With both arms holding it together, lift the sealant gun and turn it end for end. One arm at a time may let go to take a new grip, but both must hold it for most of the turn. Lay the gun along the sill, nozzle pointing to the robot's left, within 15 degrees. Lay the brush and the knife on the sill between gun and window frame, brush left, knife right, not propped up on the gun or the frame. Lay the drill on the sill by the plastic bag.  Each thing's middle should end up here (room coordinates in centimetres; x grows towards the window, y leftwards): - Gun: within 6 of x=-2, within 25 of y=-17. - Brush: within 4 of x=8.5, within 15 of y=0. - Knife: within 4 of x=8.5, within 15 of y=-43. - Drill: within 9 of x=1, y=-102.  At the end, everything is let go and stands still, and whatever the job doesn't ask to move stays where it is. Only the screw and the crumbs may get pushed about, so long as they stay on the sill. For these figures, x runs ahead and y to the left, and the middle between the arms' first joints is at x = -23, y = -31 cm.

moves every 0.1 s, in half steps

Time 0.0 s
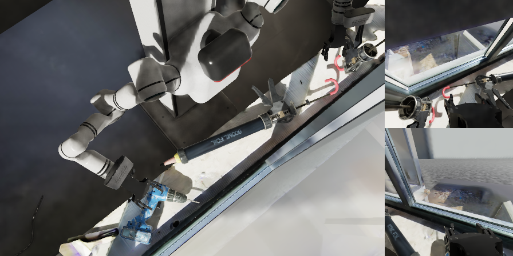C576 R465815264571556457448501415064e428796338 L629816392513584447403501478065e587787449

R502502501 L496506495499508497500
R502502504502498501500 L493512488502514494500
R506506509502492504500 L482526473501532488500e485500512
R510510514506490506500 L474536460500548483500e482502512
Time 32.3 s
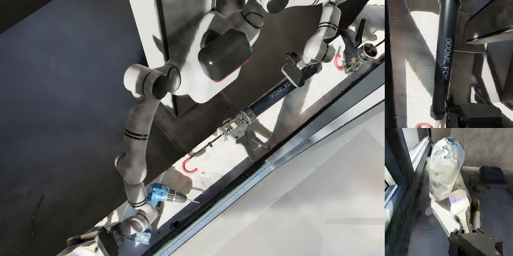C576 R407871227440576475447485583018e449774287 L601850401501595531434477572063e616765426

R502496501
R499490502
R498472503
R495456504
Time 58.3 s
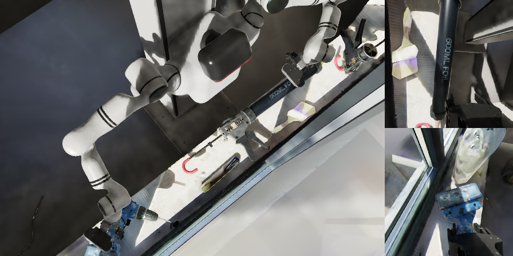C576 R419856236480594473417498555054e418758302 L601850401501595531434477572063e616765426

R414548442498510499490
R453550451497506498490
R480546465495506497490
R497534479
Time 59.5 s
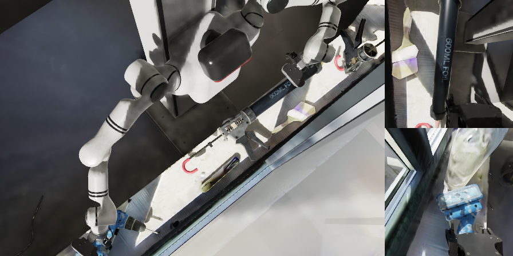C576 R408869228480594472419500558064e426769297 L601850401501595531434477572063e616765426

hold
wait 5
R500490500
R502484501
R499464504
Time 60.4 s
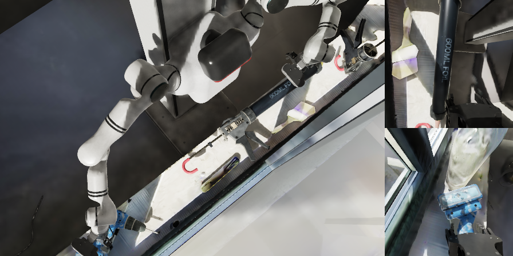C576 R410867228481594473419500558064e425767298 L601850401501595531434477572063e616765426

R502448508
R507428519
R511418529
R513422535
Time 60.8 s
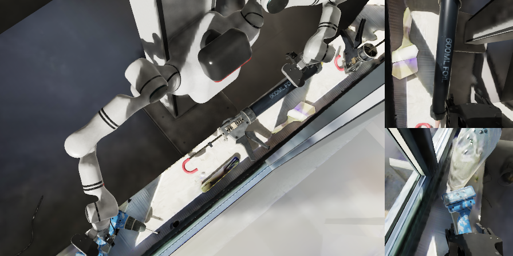C576 R414853232481594472419501559064e418757302 L601850401501595531434477572063e616765426

R511434537
R509456530
R503472521
R499486512
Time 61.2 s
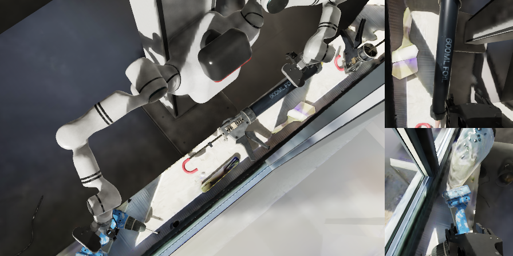C576 R416846237481594472419501558064e414750305 L601850401501595531434477572063e616765426

R497494505
Re498508503
Re498508503
R497504505
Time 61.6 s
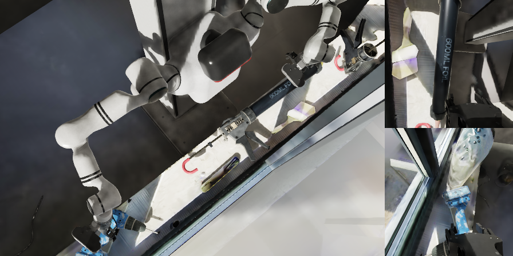C576 R416845237481594472419501558064e414750305 L601850401501595531434477572063e616765426

R497504505
R498502503
R498502503
R498502503
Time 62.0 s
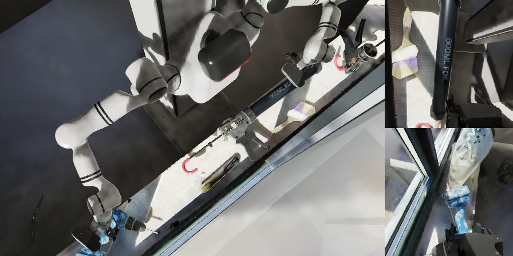C576 R416845237481594472419501558064e414750305 L601850401501595531434477572063e616765426

R498502503
R498502503
R498502503
R498502503
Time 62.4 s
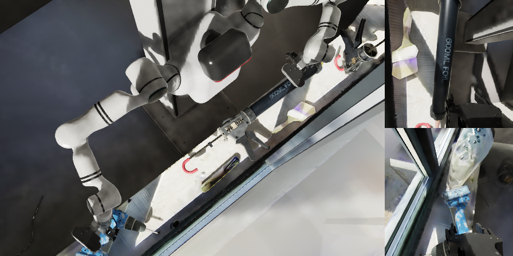C576 R416845237480594472419500558064e414750305 L601850401501595531434477572063e616765426

hold
hold
hold
hold
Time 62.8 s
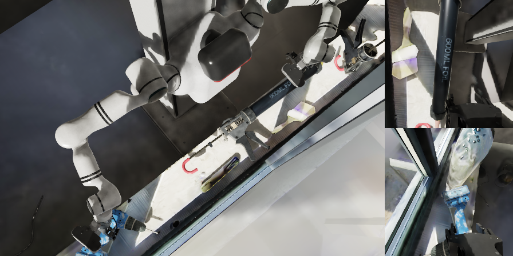C576 R416845237480594472419500558064e414750305 L601850401501595531434477572063e616765426

done
